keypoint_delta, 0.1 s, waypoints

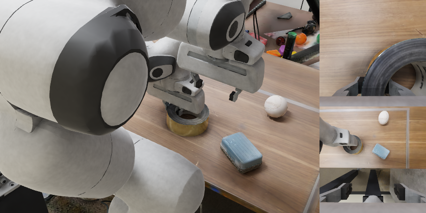R 131 529 690, -1 100 -2, 84 0 -55, 78. L 47 799 932, -1 100 0, 84 1 -54, 28. Camera 829, 0 64 76, 100 0 0

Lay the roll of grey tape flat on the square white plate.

L489450511478499513526501483
